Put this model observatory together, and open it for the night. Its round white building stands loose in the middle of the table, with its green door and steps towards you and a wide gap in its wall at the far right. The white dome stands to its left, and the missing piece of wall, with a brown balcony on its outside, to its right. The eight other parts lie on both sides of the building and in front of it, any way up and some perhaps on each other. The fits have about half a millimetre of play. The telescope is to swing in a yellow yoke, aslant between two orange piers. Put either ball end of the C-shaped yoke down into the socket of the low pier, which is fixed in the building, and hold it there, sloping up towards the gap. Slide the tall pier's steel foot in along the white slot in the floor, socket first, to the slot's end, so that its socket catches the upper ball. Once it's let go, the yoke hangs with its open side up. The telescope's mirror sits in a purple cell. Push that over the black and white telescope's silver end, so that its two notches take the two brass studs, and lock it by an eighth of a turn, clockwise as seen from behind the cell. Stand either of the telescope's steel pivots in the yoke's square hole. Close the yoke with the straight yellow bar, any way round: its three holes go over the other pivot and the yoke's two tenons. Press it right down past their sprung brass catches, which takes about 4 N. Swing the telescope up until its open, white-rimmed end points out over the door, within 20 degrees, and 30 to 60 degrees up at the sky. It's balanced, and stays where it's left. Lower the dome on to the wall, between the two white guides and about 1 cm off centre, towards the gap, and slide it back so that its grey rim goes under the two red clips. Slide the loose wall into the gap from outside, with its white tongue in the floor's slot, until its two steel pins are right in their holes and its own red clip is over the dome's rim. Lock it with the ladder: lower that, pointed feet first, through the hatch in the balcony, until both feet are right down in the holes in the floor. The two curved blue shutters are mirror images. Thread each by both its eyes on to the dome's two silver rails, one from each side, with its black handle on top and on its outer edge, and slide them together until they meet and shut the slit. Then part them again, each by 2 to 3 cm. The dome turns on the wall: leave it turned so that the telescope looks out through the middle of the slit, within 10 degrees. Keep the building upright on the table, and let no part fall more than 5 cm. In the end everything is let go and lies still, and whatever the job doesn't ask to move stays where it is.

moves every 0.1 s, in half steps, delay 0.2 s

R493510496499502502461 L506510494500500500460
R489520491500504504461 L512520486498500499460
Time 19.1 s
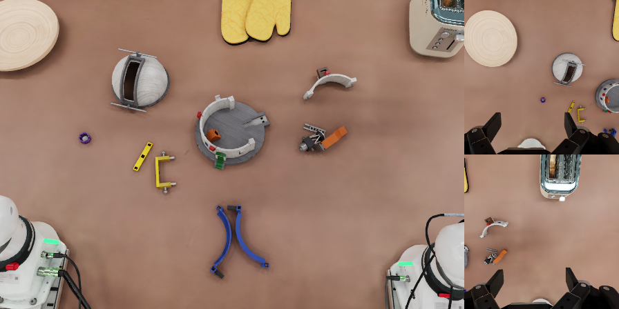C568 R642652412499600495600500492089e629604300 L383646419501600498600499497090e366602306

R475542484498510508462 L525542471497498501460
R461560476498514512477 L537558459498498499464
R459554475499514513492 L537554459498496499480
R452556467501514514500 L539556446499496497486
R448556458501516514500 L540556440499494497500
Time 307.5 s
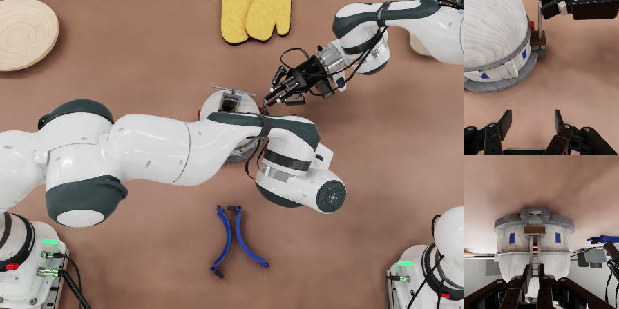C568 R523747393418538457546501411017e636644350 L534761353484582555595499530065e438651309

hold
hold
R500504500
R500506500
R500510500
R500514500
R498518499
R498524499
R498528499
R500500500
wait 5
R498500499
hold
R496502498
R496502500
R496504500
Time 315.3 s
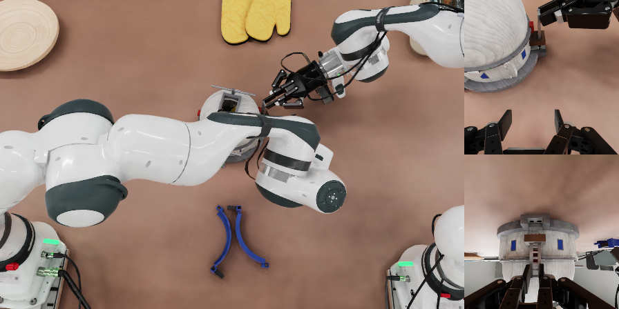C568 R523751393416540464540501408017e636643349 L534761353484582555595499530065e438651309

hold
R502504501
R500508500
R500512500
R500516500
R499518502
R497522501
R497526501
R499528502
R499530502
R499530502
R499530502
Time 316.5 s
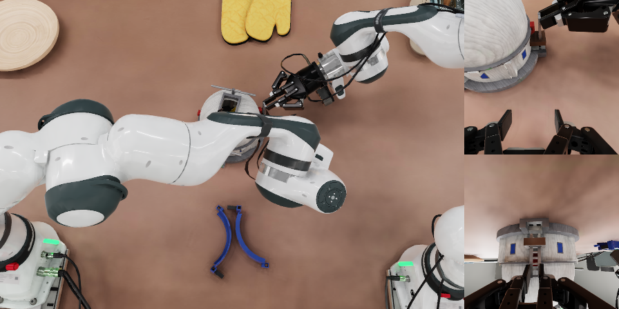C568 R523752393416541464540500408017e636643349 L534761353484582555595499530065e438651309

R499530502
R498530504
R498530504
R498530504
R497530505
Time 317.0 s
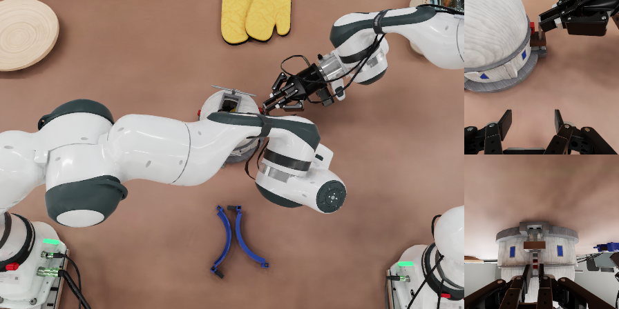C568 R523754392416541464540500408017e635644350 L534761353484582555595499530065e438651309

R497532505
R497530505
R497528505
R495526504
R495524504
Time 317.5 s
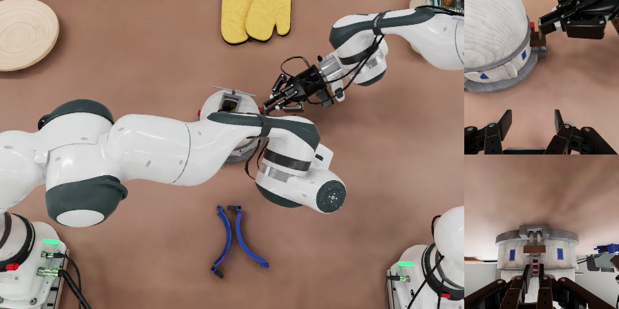C568 R523755392416541464540500408017e635645350 L534761353484582555595499530065e438651309

R495520504
R497514505
R498508504
R500500500
R500500500500500500490
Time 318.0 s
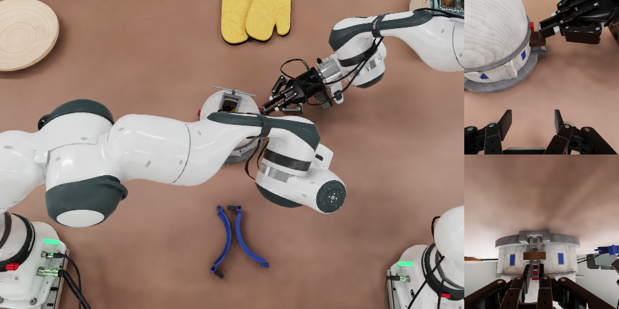C568 R523757392415539464540500408017e636647352 L534761353484582555595499530065e438651309

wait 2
R500500500500500500514 L495488502
R500500500500500500512 L490476501496500500500
R502500501500500500512 L479448505492500498500
R504496502500500500505 L465426506489500499500
R503492504 L459430505487500499500
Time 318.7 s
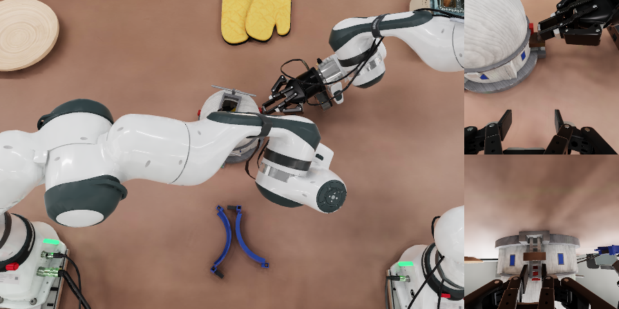C568 R523758392415539463540500408026e636648352 L534760353484582555595498530065e437650309

R509484509 L444426501484500500500
R516480513 L436426496480500498500
R522476514 L429426493478500499500
R521476512 L440446489480500498500
R528470511 L436448492479502497500
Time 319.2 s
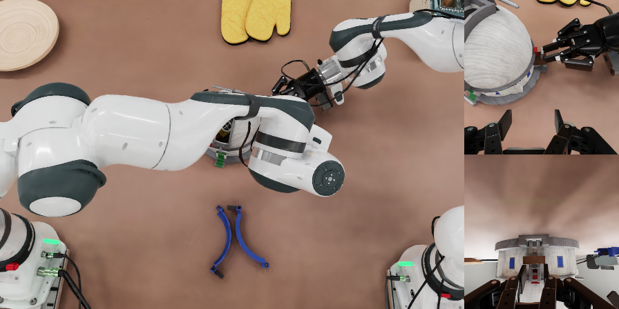C568 R524759393415539464539500408028e637648352 L530745356485584553595498530065e431639310

R533464511 L431450492479502497500
R541458513 L423446494477502496500
R535460510 L438458493480500496500
R534454505504494497500 L429456495481500494500
R534448500507492495500 L423458494479502493500
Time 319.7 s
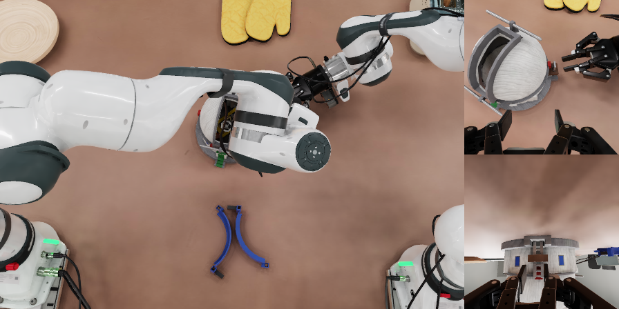C568 R528758395415539465538500408028e639648352 L522735358486587548595499530065e422628312

R533442498510490494500 L414456494478502495500
R528446495510490494500 L428466494481502494500
R520442488513488493500 L424466497481502494500
R516442479518484492500 L418468496481502494500
R513438473522482489500 L410466498479500493500
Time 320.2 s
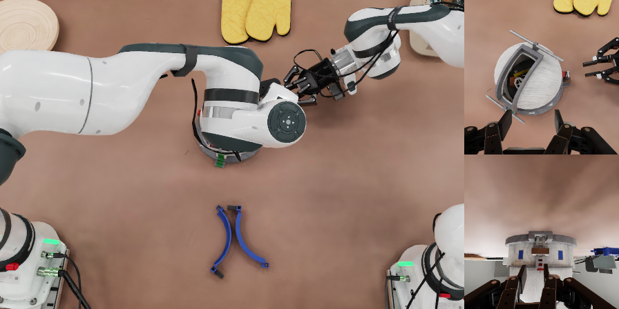C568 R533754398416541464541504409028e640645350 L509725361487590541595500530065e409617311

R512446470516484491500 L427474496482500492500
R509446464520484488500 L421474498482500492500
R507448458523480488500 L417476498482502492500
R505448455526478487500 L409478500482502492500
R506456460521482487500 L425482500484500491500
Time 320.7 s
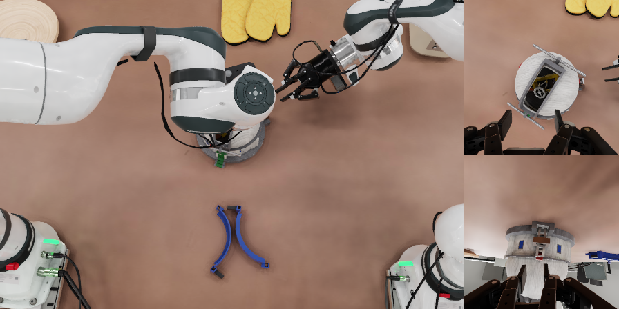C568 R532748398420547462548513413028e638639347 L496719363488593534595501531065e398610309

R504456459524482486507 L421484502485500490500
R504458459526480487507 L416484504483500489500
R503458458528478486507 L408486506482500488500
R504464463522484485500 L424488506485500490500
R503466461522484485500 L421488507485500490500
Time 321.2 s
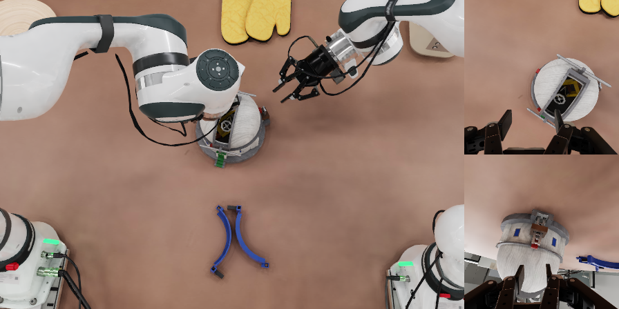C568 R531741394426554460559522422035e635632342 L482716365489595528595502530065e387606305

R504466459525482484500 L420492504485500490500
R502464455528478483500 L412494506483500489500
R505470462524482486500 L429494504486500488500
R503470461524482486500 L425496507487500486500
R504472459524480486500 L424498506487500486500
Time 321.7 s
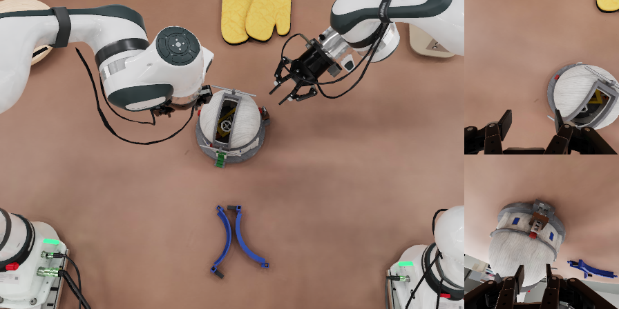C568 R528737389433562459568529433035e632626337 L467715368490597521595504530065e378603301

R504470456527476485500 L414500507484500487500
R505474462521482487500 L431498505487498486500
R503474461521480487500 L430500507487498486500
R504476459524478486500 L427504508487498486500
R503474454525476484500e462452433 L417508509485500485500
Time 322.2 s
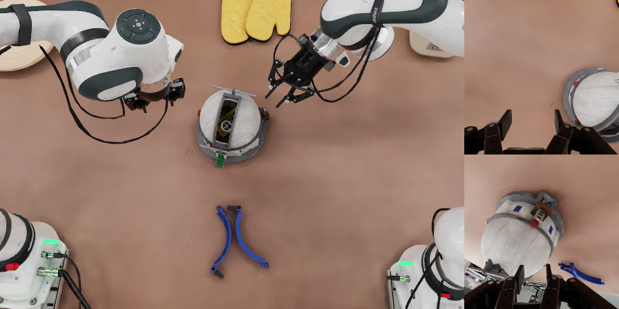C568 R525733384441569459577533446035e628621332 L452716371491599514595504530065e370602297

R506478460521482487500 L437506506488500484500
R505476455522476485500 L434508507488498484500
R505474450528470483500 L433510506490498485500
R505476455525474484500 L443508505490498485500
R499474444525468484500 L451506505492498486500
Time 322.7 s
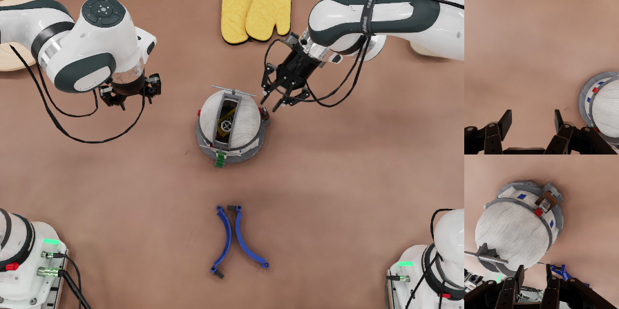C568 R522730379450576459585535461035e623618327 L438719374493599507595505530065e364601294

R497474439526464482500 L464504503493498484500
R496476432527458480500 L481498501496498486500
R492474427528454479500 L494496499498500487500
R492476427526452478500 L502492496498500487500
R491476429525450480500 L506492497498498487500
